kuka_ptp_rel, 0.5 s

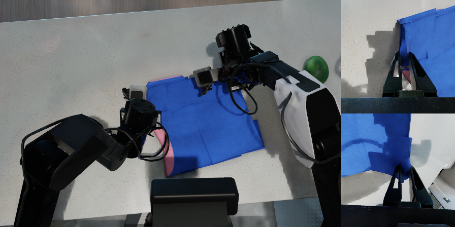R joints 25 136 -110 26 -9 -85, 498 -126 81, 37 10 -92, 89 24 38, 12. L joints -36 127 -50 -45 24 -17, 407 92 55, 68 -15 -72, -12 -99 9, 12. Camera 141 30 1014, 25 0 -97, -1 -100 0

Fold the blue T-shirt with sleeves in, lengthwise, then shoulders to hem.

R: PTP_REL {A1 3.65, A2 -3.22, A3 0.09, A4 -6.64, A5 -4.96, A6 1.41}
R: GRIP(0.0)
L: PTP_REL {A1 10.39, A2 -0.75, A3 11.09, A4 -27.88, A5 -18.35, A6 14.53}
L: GRIP(0.0)
